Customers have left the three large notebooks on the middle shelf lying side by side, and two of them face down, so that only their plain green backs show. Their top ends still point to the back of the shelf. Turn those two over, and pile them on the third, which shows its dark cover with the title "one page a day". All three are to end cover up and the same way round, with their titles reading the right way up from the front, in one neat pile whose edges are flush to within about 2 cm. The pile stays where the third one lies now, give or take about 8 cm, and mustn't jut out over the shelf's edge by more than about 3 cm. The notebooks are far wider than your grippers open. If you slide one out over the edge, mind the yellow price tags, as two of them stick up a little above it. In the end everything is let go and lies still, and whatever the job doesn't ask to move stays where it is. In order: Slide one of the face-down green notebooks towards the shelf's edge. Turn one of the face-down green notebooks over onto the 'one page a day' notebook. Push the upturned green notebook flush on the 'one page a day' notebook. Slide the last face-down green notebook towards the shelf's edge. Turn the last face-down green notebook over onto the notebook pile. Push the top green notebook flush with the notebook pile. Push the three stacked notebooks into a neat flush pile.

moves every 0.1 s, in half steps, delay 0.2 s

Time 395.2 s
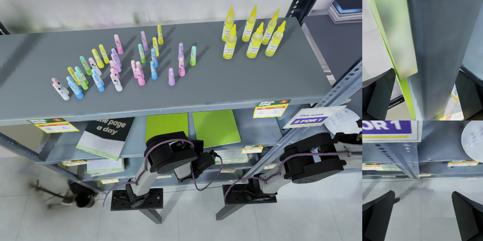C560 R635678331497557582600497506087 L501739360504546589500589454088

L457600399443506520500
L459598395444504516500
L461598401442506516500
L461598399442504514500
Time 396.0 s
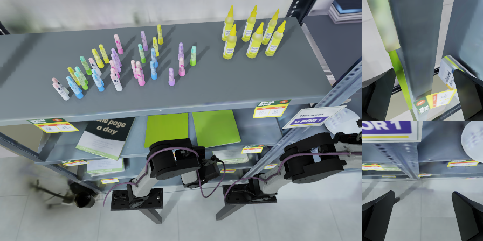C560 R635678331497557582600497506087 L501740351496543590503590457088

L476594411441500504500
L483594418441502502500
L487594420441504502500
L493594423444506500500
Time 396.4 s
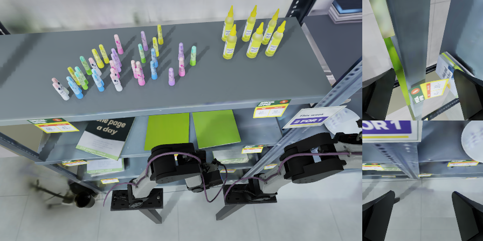C560 R635678331497557582600497506087 L502740347494543590505590457088

L498594423444508500500
L504592424444508498500
L508592424442508496500
L508592426442508494500
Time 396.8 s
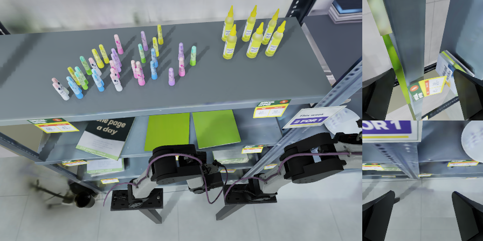C560 R635678331497557582600497506087 L502740345493543590504590457088

L508592428442508494500
L508592428442508494500
L508592430442508494500
L508592430442508494500
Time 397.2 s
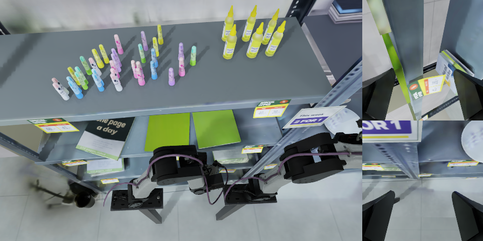C560 R635678331497557582600497506087 L502740345493543590504590457088

L508592430442510494500
L508592430442510494500
L508592430442510494500
L506592430442510496500
L504578444452508497492
L503562458462506498492
L501548470472506499493
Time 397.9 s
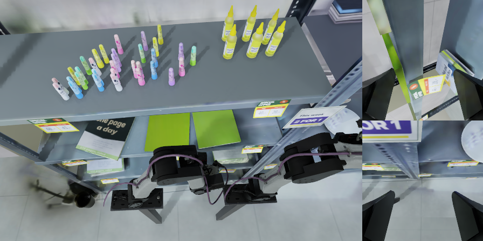C560 R635678331497557582600497506087 L502740345492543590504590457087

L500536482478504500500
L503518490488504501484
L506502497498504500484
L510488503506506499490
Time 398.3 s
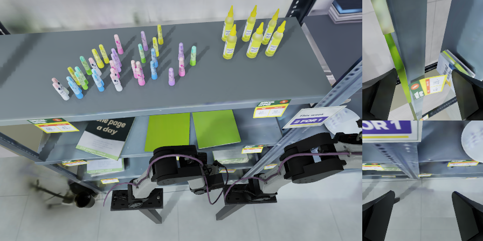C560 R635678331497557582600497506087 L502739345492542590504591458082

L513478508512506499500
L511472507518504500483
L501464506526502503483
L496462504530500505490
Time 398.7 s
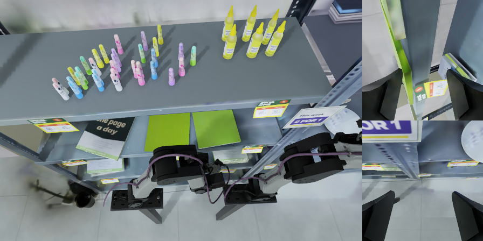C560 R635678331497557582600497506087 L504737346494538592506592462067

L492464501531500508500
L493466493531500510484
L497464490533502508484
L496474496527502507484
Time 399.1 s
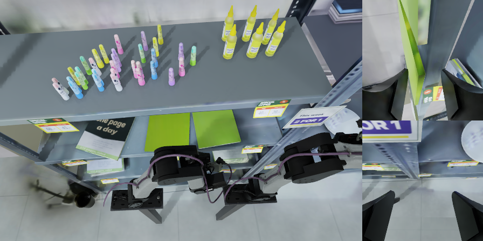C560 R635678331497557582600497506087 L506732348494525597508597475047

L492490501519502508493
L494494501511502507500
L492498501505500507495
L488502503501500508500
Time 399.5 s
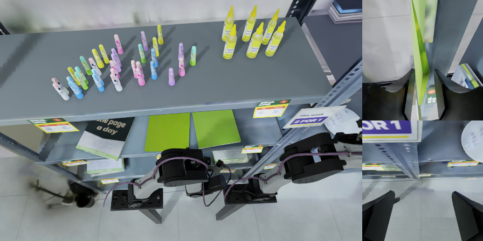C560 R635678331497557582600497506087 L506730347496514599505599486029

L483506504499498510500
L481508504497498510500
L477508504497498510492
L475508503497498512492
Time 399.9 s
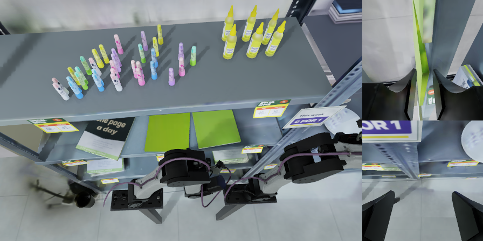C560 R635678331497557582600497506087 L507731347497512599504599488025

L475508503497498512478
L477506504499498512482
L477504504499496512490
L477504504499496512489
